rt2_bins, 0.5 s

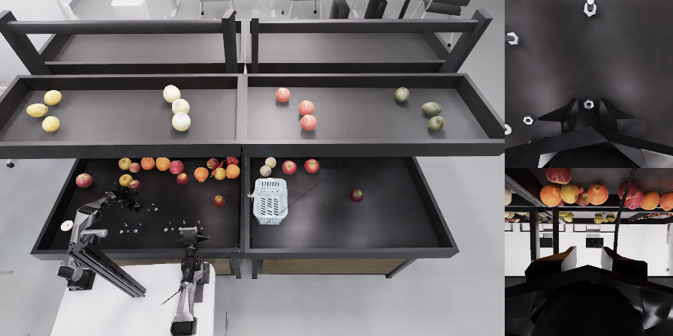R 188 -295 274, 94 -1 -34, 1 100 -1, 29. L 454 154 17, -2 0 -100, 30 95 -1, 29. Camera -445 -565 1627, 60 -2 -80, -4 -100 0

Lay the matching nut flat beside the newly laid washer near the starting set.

0 128 128 128 128 128 128 167 129 128 129 128 129 128 169
